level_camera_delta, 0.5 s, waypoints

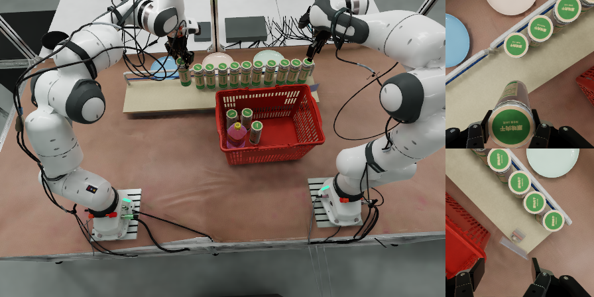R 392 819 858, 0 100 0, 66 0 75, 66. L -206 841 842, -3 100 1, 85 3 -52, 54. Camera 1165, -2 90 44, 100 2 0

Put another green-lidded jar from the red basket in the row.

R500500500500500500499 L485580569499520498460
